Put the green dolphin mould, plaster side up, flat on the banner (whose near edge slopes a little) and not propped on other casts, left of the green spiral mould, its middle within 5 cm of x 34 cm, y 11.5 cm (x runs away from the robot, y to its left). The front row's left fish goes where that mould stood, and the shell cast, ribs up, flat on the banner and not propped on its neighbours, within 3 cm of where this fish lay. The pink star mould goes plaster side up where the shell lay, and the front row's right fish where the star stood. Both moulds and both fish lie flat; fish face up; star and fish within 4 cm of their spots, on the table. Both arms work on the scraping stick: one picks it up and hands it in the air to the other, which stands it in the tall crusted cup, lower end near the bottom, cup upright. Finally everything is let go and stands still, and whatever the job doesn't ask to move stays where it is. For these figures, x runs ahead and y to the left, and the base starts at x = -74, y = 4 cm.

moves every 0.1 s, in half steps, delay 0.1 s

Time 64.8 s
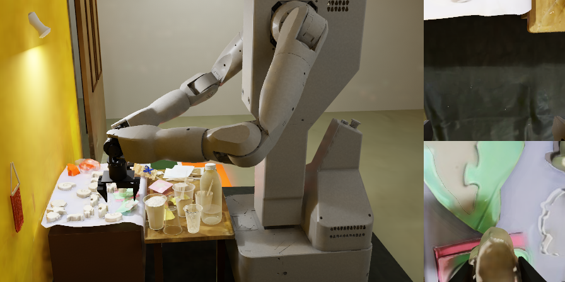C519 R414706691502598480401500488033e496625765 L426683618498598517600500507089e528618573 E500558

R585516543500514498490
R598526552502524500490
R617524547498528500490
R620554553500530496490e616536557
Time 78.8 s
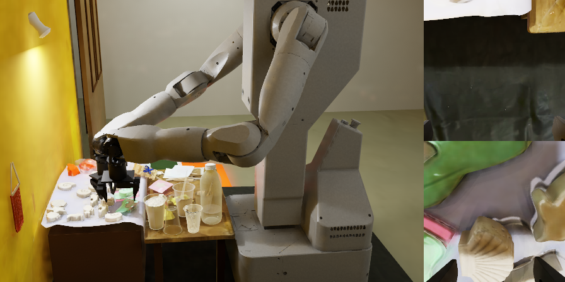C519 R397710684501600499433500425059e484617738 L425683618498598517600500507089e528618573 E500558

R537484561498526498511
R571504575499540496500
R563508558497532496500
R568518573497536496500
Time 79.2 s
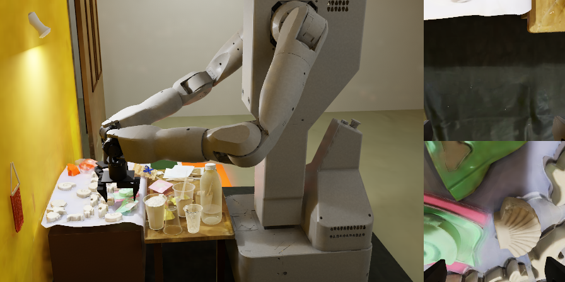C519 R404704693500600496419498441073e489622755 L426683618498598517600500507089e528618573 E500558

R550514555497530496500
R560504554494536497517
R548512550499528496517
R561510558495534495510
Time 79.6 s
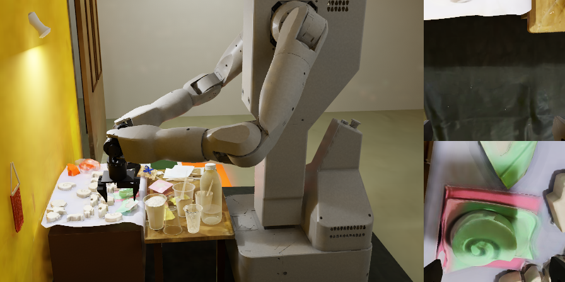C519 R413705703501600493408498461083e499626768 L426683618498598517600500507089e528618573 E500558

R552514553499528496500
R563508560496534498500
R547514546498524498500
R554506551494530497500
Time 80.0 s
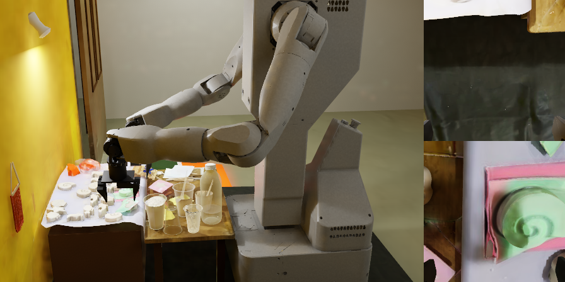C519 R423706712501599490402499482089e509629779 L426683618498598517600500507089e528618573 E500558

R545510544499524496500
R551502547492540499500
R561508558490558501500
R569502563486572502500e633536533
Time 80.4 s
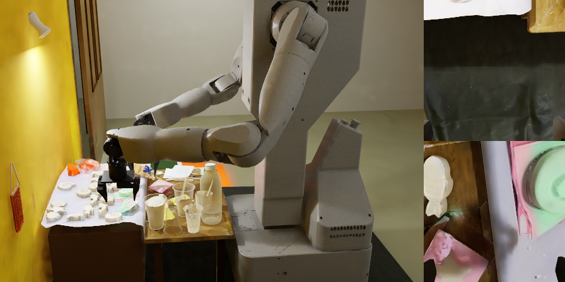C519 R430705720498599486400499504089e520631786 L426683618498598517600500507089e528618573 E500558

R584514571486578500500e655544517
R575540558488566499500e640546493
R567562547490552499500e622544475
R553570527492536497500e589540463
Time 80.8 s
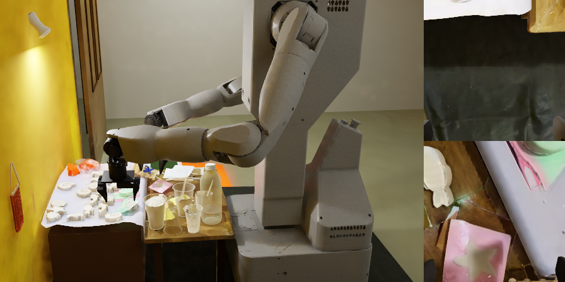C519 R436706729491598482406498535089e535635789 L426683618498598517600500507089e528618573 E500558

R541570507495518495500e557532461
R529546492497504496500
R507514489
R490494499
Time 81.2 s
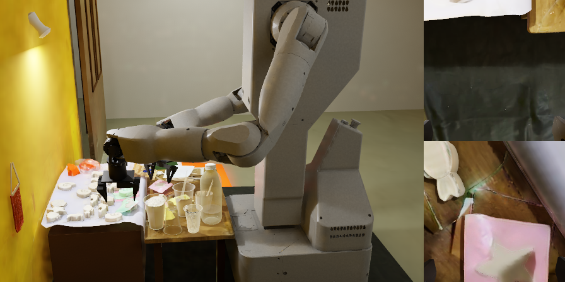C519 R444717731491598480411502546089e546640783 L425683618498598517600500507089e528618573 E500558

R491496505
R496500501
hold
hold
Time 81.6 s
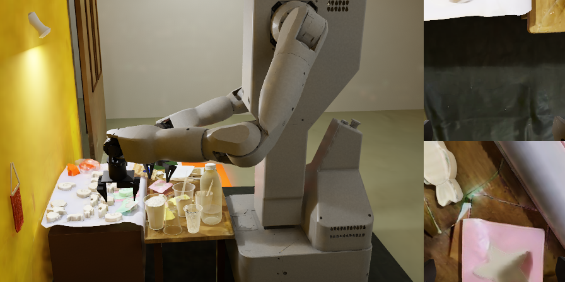C519 R443716731490597479411501546089e546640783 L425683618498598517600500507089e528618573 E500558

hold
R495508507500502500500
R491516511
R491514509
R496506503
hold
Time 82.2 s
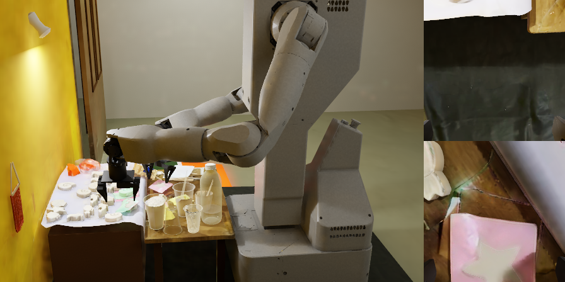C519 R442718733490598480412501547089e545640783 L425683618498598517600500507089e528618573 E500558

hold
hold
R500504498
R500504498
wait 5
R501512494
R501520490
R501528492
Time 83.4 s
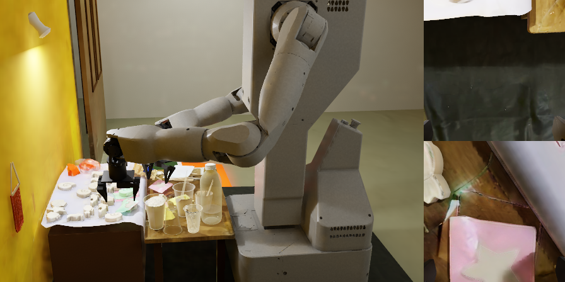C519 R441718732490597480412500547089e545640782 L425683618498598517600500507089e528618573 E500558

R503528494
R502528496e506514470
R500528496e506516468
R503528492
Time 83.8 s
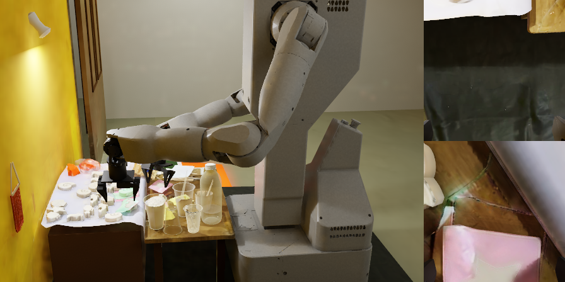C519 R440723732489597480412499547089e545642779 L425683618498598517600500507089e528618573 E500558

R507528491
R504518499500502498482
R502510500500502498482
R502504500500500500490
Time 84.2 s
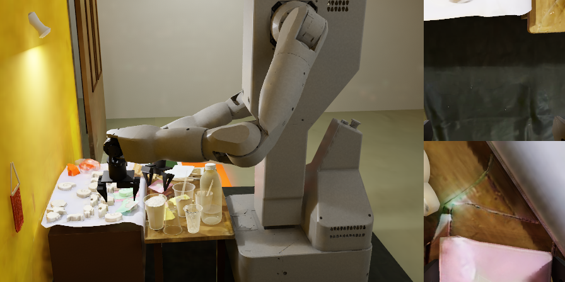C519 R441726731490597480412500547080e545643775 L425683618498598517600500507089e528618573 E500558

R502504498500500500493
R504504500500500498493
R502504500500500500493
hold
R502504500
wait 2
R504476500500500500465
R510450501
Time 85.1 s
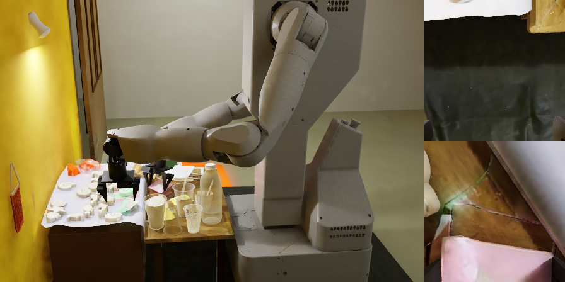C519 R441726731490597480412500547078e546643776 L425683618498598517600500507089e528618573 E500558

R555456509500504500490
R595478528502508500490
R625510529502508496490e623500517
R634528521501506494490e625500503
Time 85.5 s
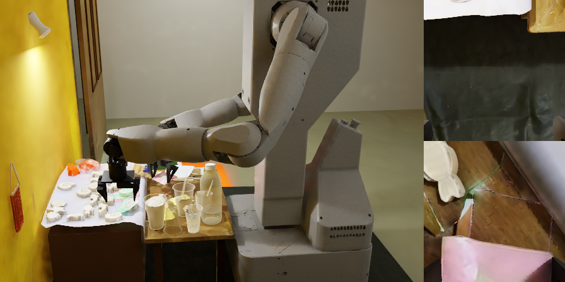C519 R448717732487597480413499550078e554642780 L426683618498598517600500507089e528618573 E500558

R591538511500504496490e587506485
R551544498e547510476
R513534496
R494520499
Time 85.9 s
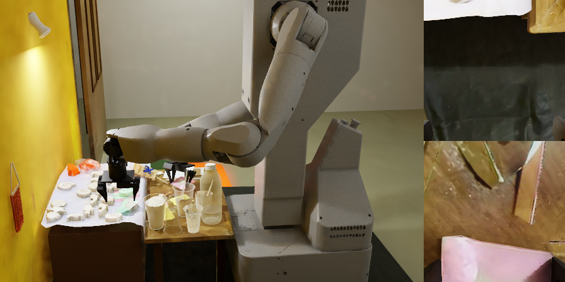C519 R465725734490598481415502552078e569643779 L425683618498598517600500507089e528618573 E500558

R492510503
R494504503e501506490
R498502504e503506492
hold
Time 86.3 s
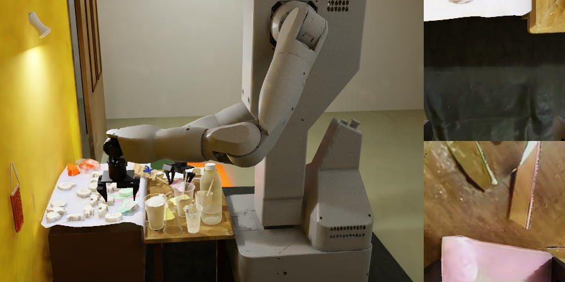C519 R463726735488598481415500553078e569643777 L425683618498598517600500507089e528618573 E500558

R502502496
hold
hold
hold
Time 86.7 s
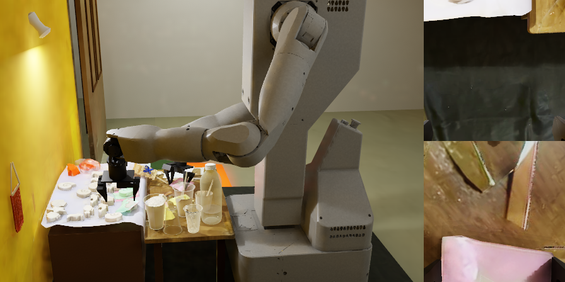C519 R463726735488597481415500553078e569643776 L425683618498598517600500507089e528618573 E500558

hold
R500502500500500500514
R500502500500500500513
R500502500500500500512
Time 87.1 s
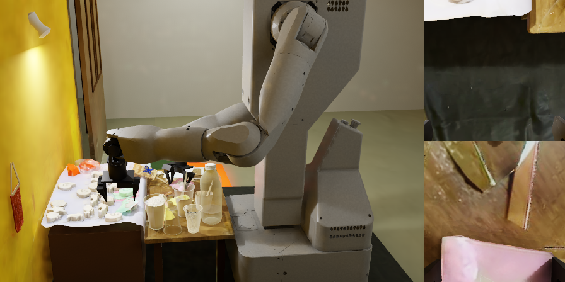C519 R463726735489597481415500553082e569643776 L425683618498598517600500507089e528618573 E500558

hold
hold
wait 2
R500474500
R500448500
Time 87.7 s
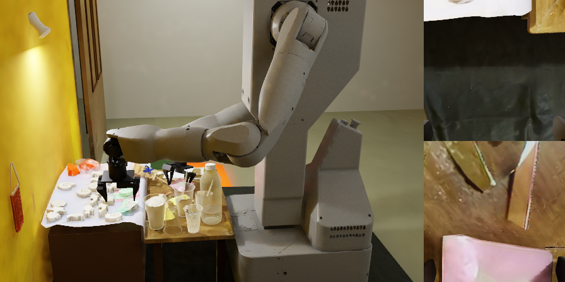C519 R463725735489597480415501552089e569643776 L425683618498598517600500507089e528618573 E500558

R470432496498498502485
R443436503496496503485e465504504
R402452498493492507491e431512484
R368464488489490511500
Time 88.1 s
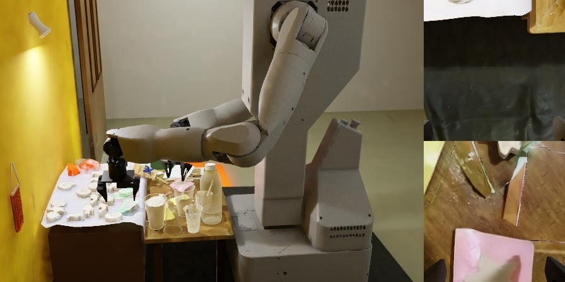C519 R458714734490597478414502550073e565643778 L425683618498598517600500507089e528618573 E500558

R362472473487488508485
R360472477485490508485
R357470483485490510491
R361470485483490510500
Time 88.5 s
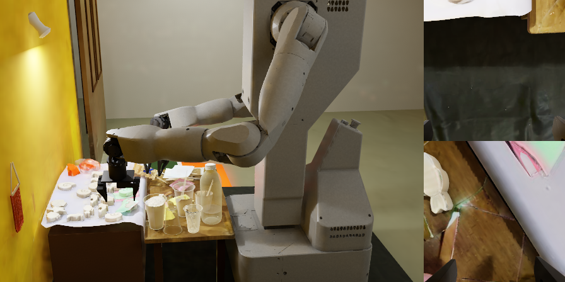C519 R434709731486594469410501543057e546644774 L425683618498598517600500507089e528618573 E500558

R404478490489492507500
R410478491489492505500
R442486493492496503500
R430490496490496503500
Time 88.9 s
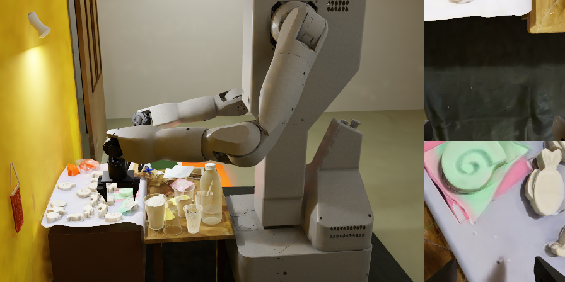C519 R415704729484590460407500537057e530641769 L425683618498598517600500507089e528618573 E500558

R442486493491496505500
R441504491492496503500
R436510482491494505500
R456528483494498501500
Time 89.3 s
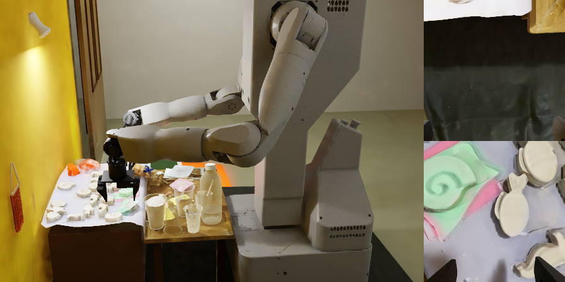C519 R405704728484587454406501534057e520639766 L425683618498598517600500507089e528618573 E500558

R476524481
R492514487
R503514494
R502506500
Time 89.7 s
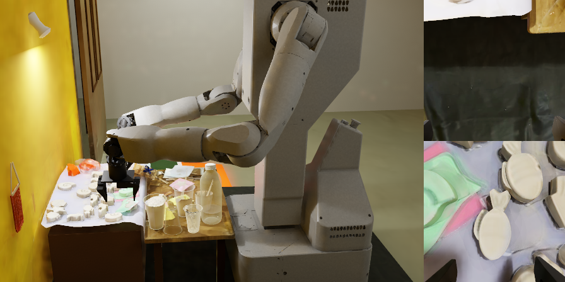C519 R400707725484586452406501533057e514637762 L425683618498598517600500507089e528618573 E500558

R498504502
R500504502
R497510496
R495518491
R495524487
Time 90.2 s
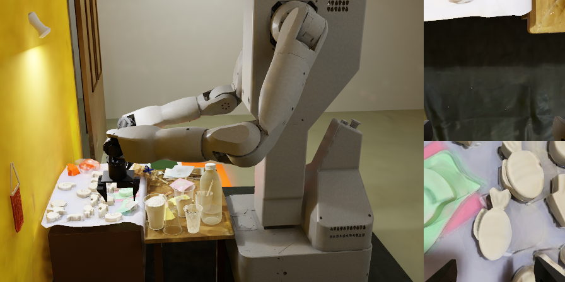C519 R400709725484586452406501533057e514637761 L425683618498598517600500507089e528618573 E500558

R494524481
R492520483
R492518485
R493520489
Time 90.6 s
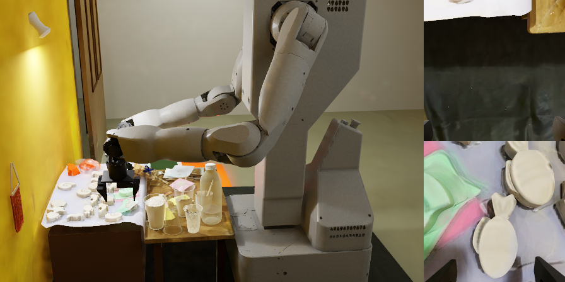C519 R399713723484586452406501534057e512637758 L425683618498598517600500507089e528618573 E500558

R495522489
R497522490
R497522490
R497520490
